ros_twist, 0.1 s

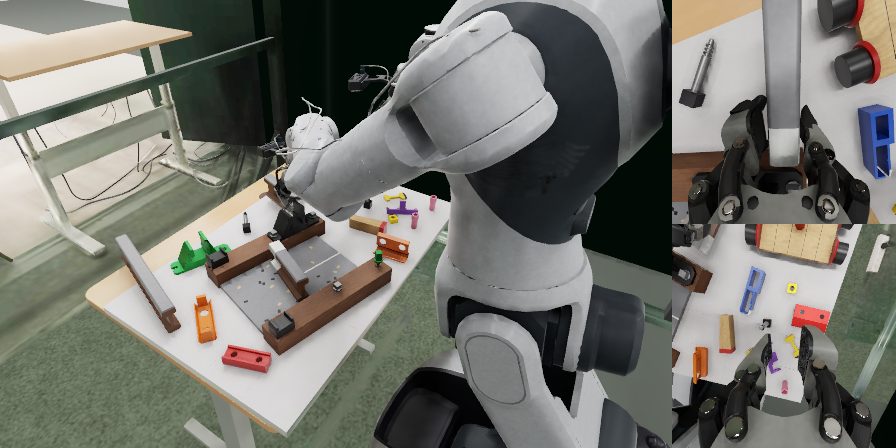R 390 -285 214, 48 13 -87, 26 -97 0, 28. L 525 -79 67, 46 -15 -87, -31 -95 0, 30. Camera -114 660 698, 44 -67 -60, -83 -55 0

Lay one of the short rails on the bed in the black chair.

right_twist: {linear: {x: 0.000, y: 0.000, z: 0.000}, angular: {x: 0.00, y: 0.00, z: 0.00}}
right_gripper: {position: 0.028}
left_twist: {linear: {x: -0.005, y: 0.001, z: 0.237}, angular: {x: 0.00, y: 0.00, z: 0.00}}
left_gripper: {position: 0.000}
